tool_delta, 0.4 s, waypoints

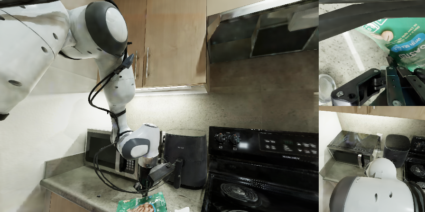R -52 372 631, -5 97 22, -67 13 -73, 0. Camera 391, 0 -8 100, 100 -4 0

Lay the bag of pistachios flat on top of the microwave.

R493485452494509495499
